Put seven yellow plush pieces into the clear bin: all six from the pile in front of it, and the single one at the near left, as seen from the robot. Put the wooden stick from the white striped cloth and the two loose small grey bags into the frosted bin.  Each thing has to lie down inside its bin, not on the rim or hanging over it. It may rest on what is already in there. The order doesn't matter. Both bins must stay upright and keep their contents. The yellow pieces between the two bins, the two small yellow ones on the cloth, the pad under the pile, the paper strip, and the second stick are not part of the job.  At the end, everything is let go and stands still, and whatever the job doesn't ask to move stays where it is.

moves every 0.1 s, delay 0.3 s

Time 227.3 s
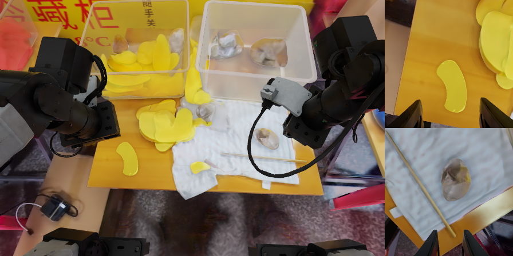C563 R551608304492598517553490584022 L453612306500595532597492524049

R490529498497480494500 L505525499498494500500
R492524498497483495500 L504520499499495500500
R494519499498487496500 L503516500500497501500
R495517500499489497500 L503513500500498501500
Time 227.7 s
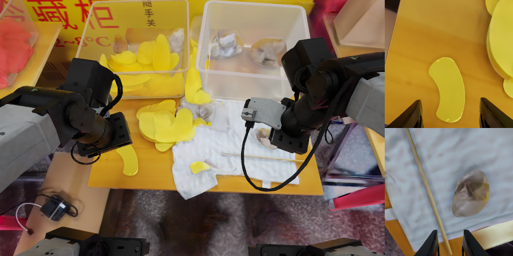C563 R546619303495599510531492595022 L455623305499596528595492530049

R496514500499492498500 L502511501
R497511500499493498500 L502509502500499501500
R497510501500494499500 L501507502
R497510500500495499500 L501507502
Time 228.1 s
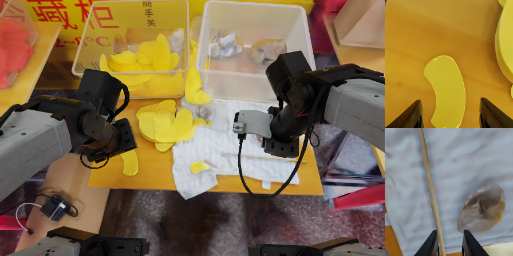C563 R544626302498600506519494598022 L456628304499596526594492534049

R497510500499495499500 L501507501501499501500
R497508500499496499500 L501506501
R498507501500496499500 L501505502
R498504501500497500500 L501503502
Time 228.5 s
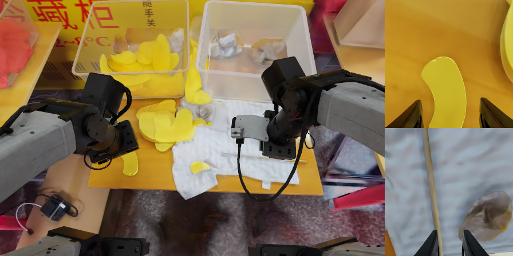C563 R544629302499600506514495599022 L456631304499597526593492535049

R498503500 L501502502
R498502501 L501500502
R498502501 L501500503
R498502501 L501500503
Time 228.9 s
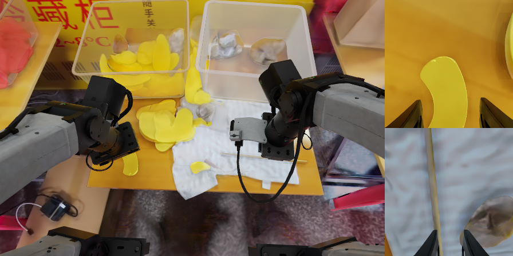C563 R544631301499600505512495599022 L456633304499597525593492536049

R498501501 L501500502
R498501500
R498501500
hold
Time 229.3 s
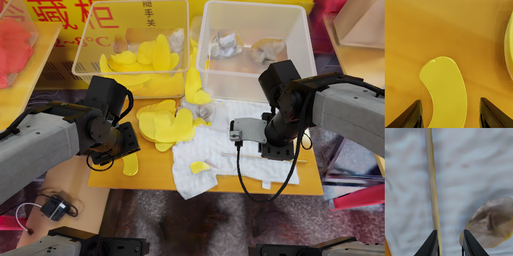C563 R544631302499600505511495599022 L457633304498597526593492536049

hold
hold
hold
R499503498 L502503499
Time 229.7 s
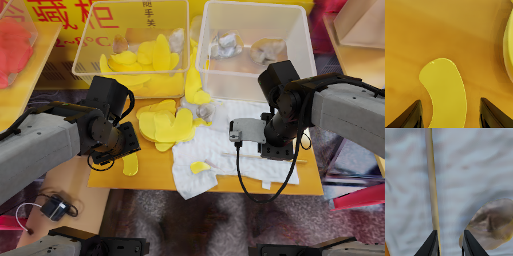C563 R544631302499600505511495599022 L457633305498596526593493536049

R498507496 L504506498
R499511493499501500500 L504510495498500500500
R499512493498501499500 L502512494496500500500
R500508495 L501509495496499500500
R501507496497502499500 L500507496496500501500
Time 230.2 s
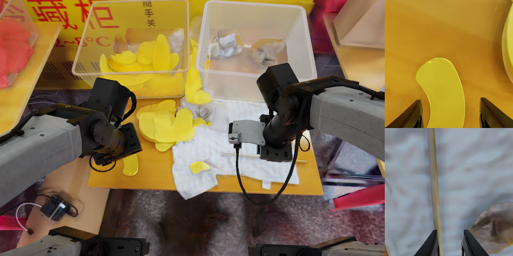C563 R543633301499600505510495599022 L458634304498596527593492535049

R502507497497502499500 L500507497497500501500
R502508497496502499500 L500507497496500501500
R502505498497502499500 L499505498
R501504499498502499500 L499504498
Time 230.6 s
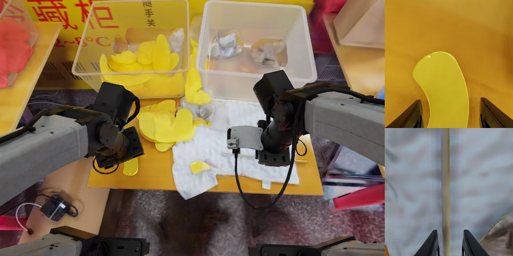C563 R543636299500600502509498600022 L458637303497597523593495536049

R501505499498502499500 L499504498497500500500
R501505499498502499500 L499505497497500500500
R501504499498502499500 L499504498
R501502499 L500502499
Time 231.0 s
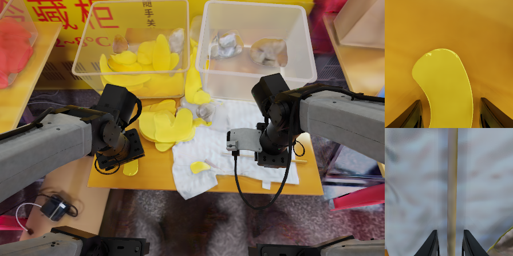C563 R543639298501600498509502600022 L458639302496598520593497536049

R501502500 L500502499
R501502500499502500495 L500502499498500500495
R501502500499502500495 L500502499498500500495
R501502499498502500492 L499502499498500500492
R501502498498502500492 L499502499499500500492
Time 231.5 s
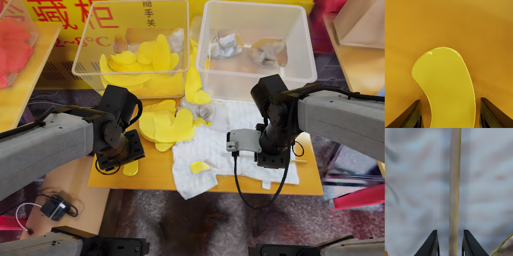C563 R543639298501600498509502600021 L458640301496598519593497536048

R501502499498502500493 L499502498498499501492
R501502498498502500495 L498502498498499501492
R501502498498502500495 L498501498499500501492
R501502498498502500495 L498502498499500501495
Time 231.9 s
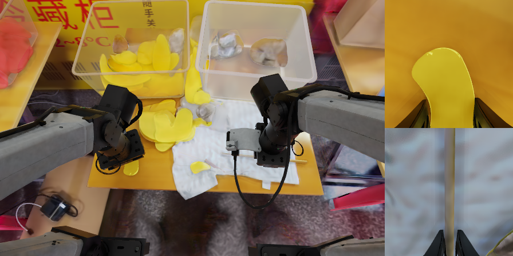C563 R543639298501600499509501600011 L458640302496598519593497536039

R501502498498502500495 L498502498498500501506
R501502498 L498502498
R501502498 L498502498
R501502498498502500506 L498501499
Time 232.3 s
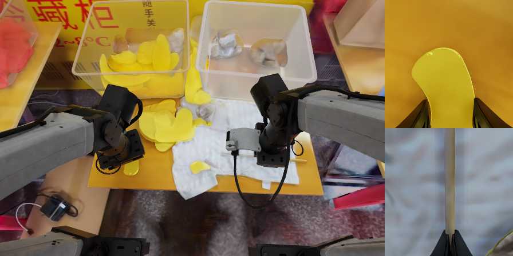C563 R543639298501600499509501600005 L458640302496598519593497536038

R501502498 L498501499
R501502498 L498501499
R501502498 L499501499
R501502498 L498501499
R501502498 L498501499
R501502498 L498501499
R501502498 L499501499
R501499499500502500500 L499499501501500500500
R500497500 L499496502
R500493502502502501500 L499493503503500500500
R499489504504502502500 L500489505505500499500
R499479509505503502500 L500479509506500499500
R499470513506503502500 L500469513506500499500
R498455525509505503500 L501453524508500498500
R497442538512506504500 L503440536510500498500
R497437543513507504500 L502434541511500498500
R499437543513508504500 L501434541511500498500
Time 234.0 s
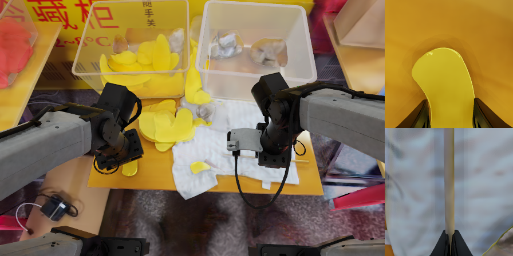C563 R543636298502600497509503600005 L458637301496598517593497536038

R499441541512509504500 L501438540510501498500
R500446540510509504500 L501444539508501499500
R500454538508509504500 L500451538506502499500
R501459536506509504500 L500454537505502500500
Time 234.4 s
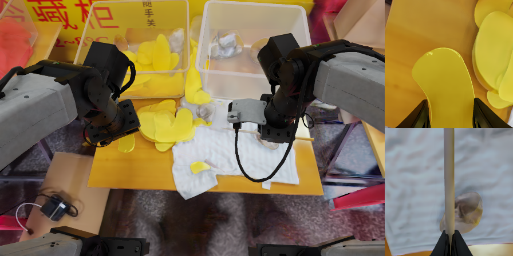C563 R542620309499600506513494599005 L459618312497597524593494537038

R501462535506509503500 L500458536505502500500
R500463536506509504500 L501461536505502499500
R500466537506509504500 L500465536505501499500
R501469538506509503500 L501467537504501499500
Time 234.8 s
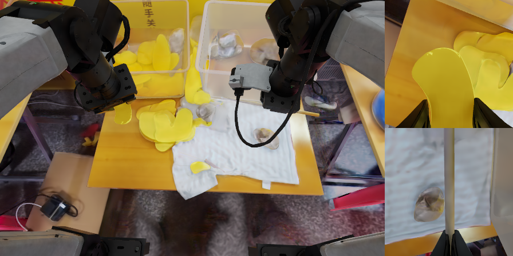C563 R542607321498599512519488597005 L460605323497596527593492536038

R501474539505509503500 L502471538504501499500
R501477540504509503500 L502474540504501499500
R501484541504509503500 L502481540503501500500
R501489542504509503500 L502485541503502500500
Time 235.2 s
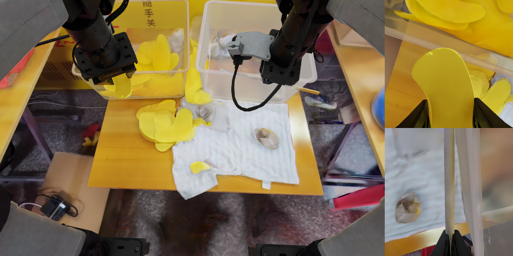C563 R541599332497599516525485596005 L461596335497596528593492536038

R502498540504509503500 L501493541503502500500
R502504539504509503500 L500498540
R503511534503509503500 L500505537502501500500
R503515530502509503500 L500510535
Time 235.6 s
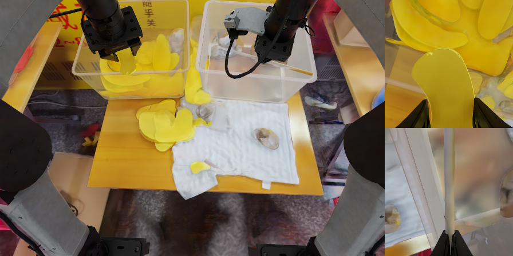C563 R539597346497598518531484594005 L463593348497596529593492536038

R503519528502509503500 L500516531501501500500
R503521528503509503500 L499519527
R503523524503508503500 L498522523500501500500
R504524521502508502500 L497523523
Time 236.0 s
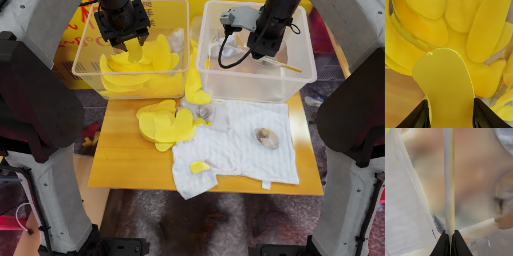C563 R539605355497598517536485592005 L465598360497596528593492536038

R505527516500508502500 L497524523502501499500
R506535513498508502500 L497526519501501500500
R506537510498508501500 L497528514
R506533506497507501500 L497526511499501500500
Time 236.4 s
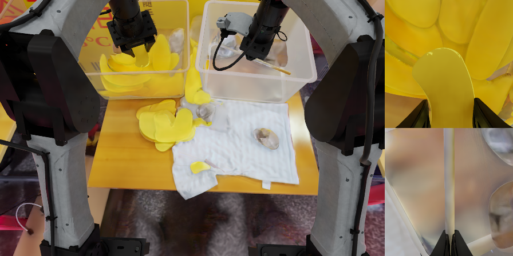C563 R538614363497598520541483590005 L466610367496597525593494536038

R506526504497506501500 L496524506
R506520504498505501500 L496520505
R507517504499505501500 L495516504
R507514503499505501500 L495513502
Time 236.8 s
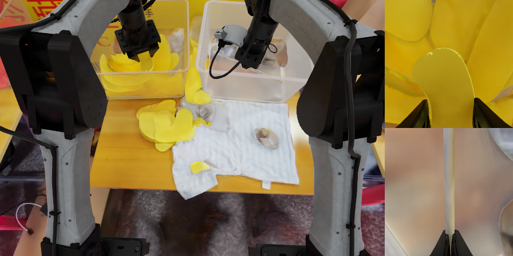C563 R538625366497598518545485588005 L466619371496597525593494536038

R507512502499505501500 L495511502
R507511502499504501500 L495510502499501500500
R507511502499504501500 L495508502
R507511502499504500500 L495509502
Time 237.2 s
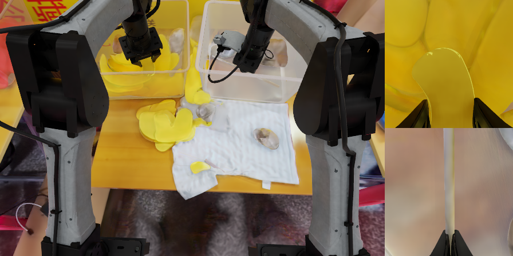C563 R538630367497598517546486588005 L466624372496597525593494536038

R507508501499504500500 L495506502
R506507501499504501500 L495505502
R506506502499504501500 L495505502
R506505502500503500514 L495505502499501500514
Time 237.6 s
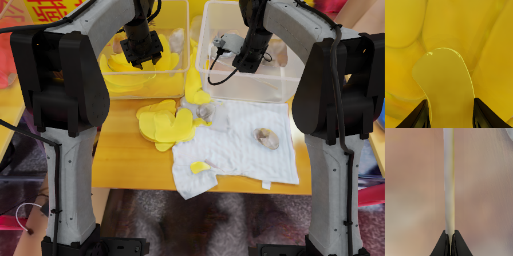C563 R538633367497599517547486587005 L466628372496597524593495537038

R506504502500503500514 L495504501499501500514
R506501501500503500508 L495501502500501500508
R506500501500503500500 L495498502
R507500501500503500500 L495497502
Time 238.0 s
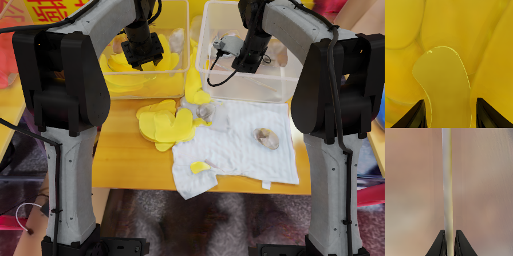C563 R538635367497599516547487587014 L466629372496597524593495537047

R507501501500503500500 L495497502
R506501501500503500500 L496497502
R505500501 L497497502
R502500501 L500497502
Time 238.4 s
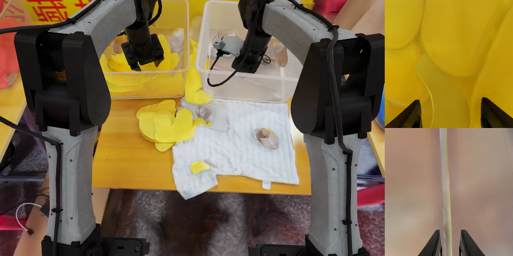C563 R538635367497599516548487587018 L466630372496597523593495536051

L501497501
L501497501
L501497501
L501497501
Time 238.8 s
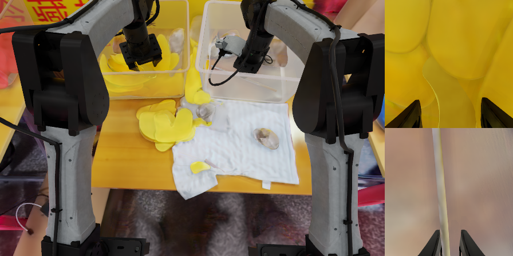C563 R540635368497599516550487586018 L465630372496597523593496536051

L501497501
L501497501
L501497501
L501498501
L501498501
L501498501
L501498501
L501498501
L501498501
L501498501
L500498501
L500498501
L500498501
L500498501
L500498501
L500498501
L500498501
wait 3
R500489502502500501500 L500488499500503500500
R500478503504500502500 L500477498501507500500
R500459504507499502500 L502461492501514501500
R501440504510499503500 L502449486502520503500
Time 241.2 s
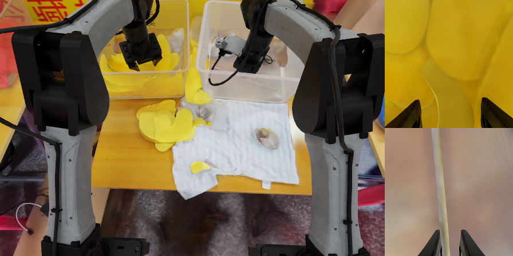C563 R540635368497599516550487586018 L465629373496597524593495536051

R501421502514499504500 L504440482504524503500
R501425505515499504500 L504452489505519502500
R501421500515499505500 L506458484503520502500
R501429488511498505540 L507468476500523503540
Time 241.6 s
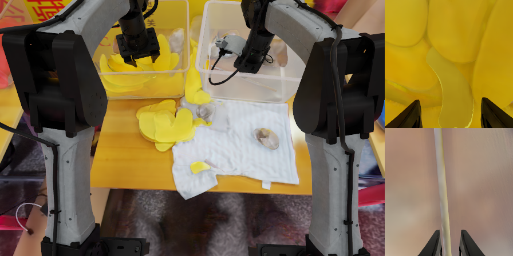C563 R540633367497599517550487586018 L465621370497597523597497524051

R502431478509497506540 L509469470499526504540
R502437470508497506531 L510469465500528505525
R502445465507497505514 L512472461499529505507
R502458461506497505507 L514480458497530506500
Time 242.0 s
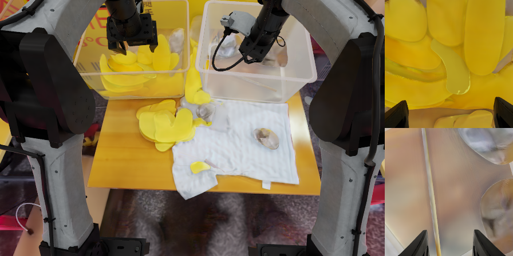C563 R541614367495596528551478583048 L466607366500596527600498506081

R502466461505497504500 L514486458496530506500
R502473459504497504500 L514492457496530506500
R502476459504497504500 L513494457496530506500
R502482457503497505500 L513497456496530506500
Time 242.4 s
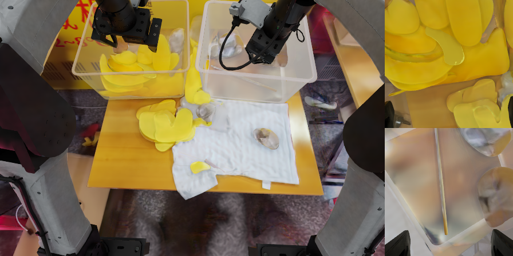C563 R542601357492594533551476583070 L468596356503596529598502480097

R502486457502497505500 L513499456496530506500
R502493458501496504500 L513505455495529506500
R502497459501496504500 L513510456495529506500
R501504460500496504500 L513518458495529506500
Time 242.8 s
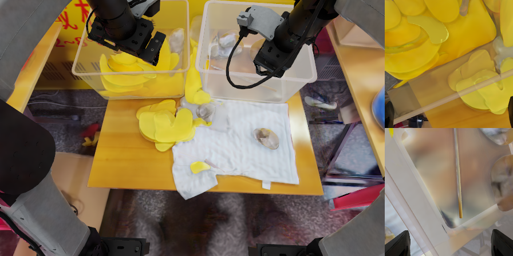C563 R543598344490594533551476583070 L472592344506596526589507454097

R501507461500497504500 L513522460495529505500
R501511464499497504500 L512529464495529505500
R501514467498497503500 L511533467495529505500
R500519471497497503500 L510539472494529506500
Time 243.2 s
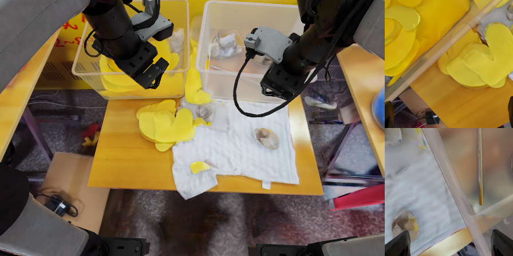C563 R545601331488594531550479584070 L475594332507597522573510432097

R500522473497497503500 L509543475494529506500
R500525477496497503500 L507545481494528506500
R500526480496497503500 L505546483493527506500
R498526486496498503500 L504544487493524505500
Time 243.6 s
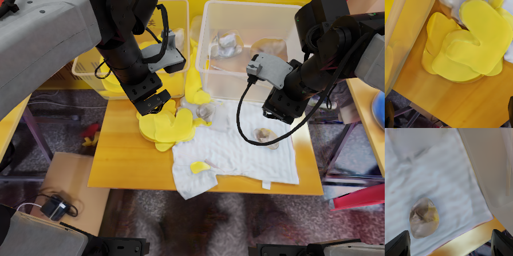C563 R546609321487596525549484586070 L478604324507598517552511415097

R498524489496498503500 L504544489492521505500
R498522492496498503500 L503544489491518505500
R498520493495498502500 L503540488491515504500
R497517495496498502500 L502535488492513503500
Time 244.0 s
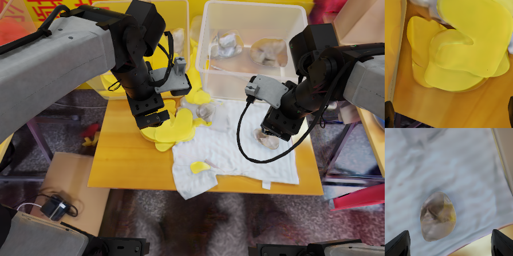C563 R547619317487597520549489587070 L479614322506599515531512406097

R497513496497498502500 L502531489492510503500
R497511495497498502500 L502528488492508502500
R497509496497498502500 L502527488492507502500
R497509497498498502500 L501526488493506502500
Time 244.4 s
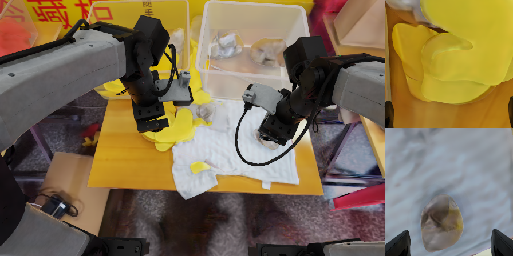C563 R547625316487598517549492587070 L480621323505599512520511403097

R497508497498498502500 L501526489493506502500
R498505496499498502500 L501524487493505502500
R498505496499498502500 L500523487492505502500
R498504496499498502500 L500522487493504502500
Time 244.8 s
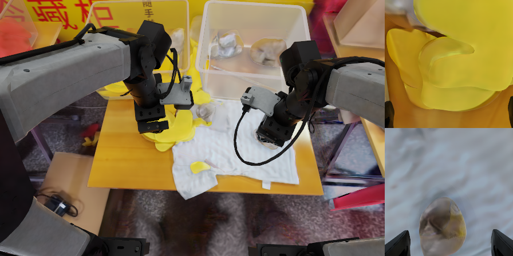C563 R547629316487598514549494587070 L480625323504599510514510402097

R498504495498498502500 L500521487493504502500
R498502495499498502500 L500519487493503501500
R498501496 L500518487493503501500
R498500496 L500518487493502501500
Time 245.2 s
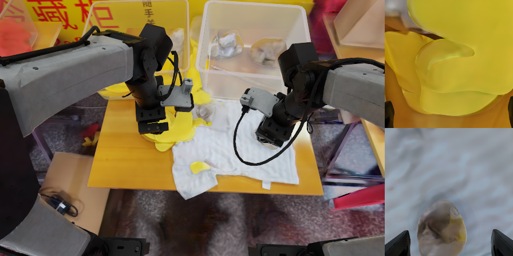C563 R547631316487598513548495587070 L480627323504599509512509401097

R498500496 L500517487493502501500
R498499497 L500517487494502501500
R498498498 L500514489495502501500
R498498499 L501508493497501501500
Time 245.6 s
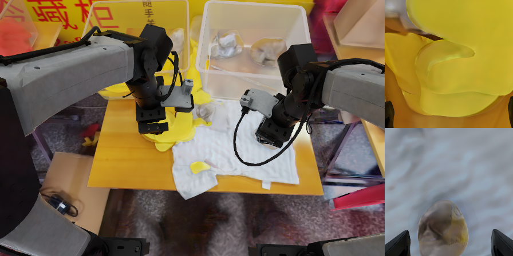C563 R547631316487598512548496588070 L480627323504600509511508401097

R499497500 L502503497
R500497500 L502501498
R500497501
R500497501
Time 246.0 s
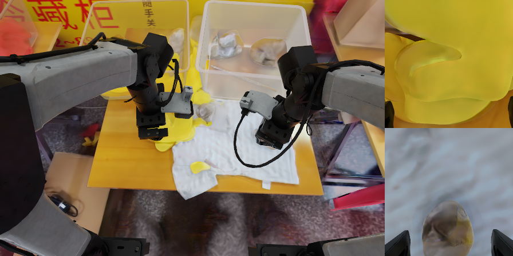C563 R546632315485598511547497588070 L480631321503600504510504401097

R500497501
R500498501
hold
hold
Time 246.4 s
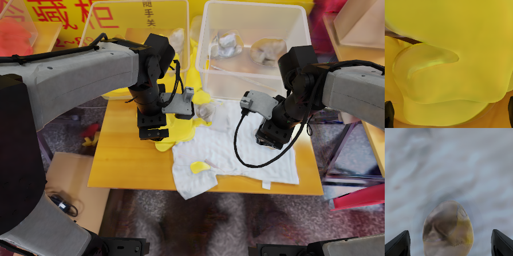C563 R546632315485598512547497588070 L480631320503600504509503401097

hold
R502503501 L499503500499500500500
R503506502 L499505500498500500500
R504511501498501500500 L500508500497500501500
R503514498496500500500 L500508500496500501500
R502515496495500500500 L500505501
R501517495494499500500 L501502503
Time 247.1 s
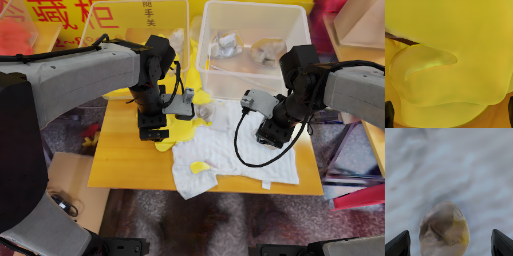C563 R547631316485598513547495588070 L480633320502600502509502400097

R501517494494499500500 L501500504500500499500
R501517494494500500500 L500501502
R500517494494500499500 L500502502499500500500
R500517495494500499500 L500502502
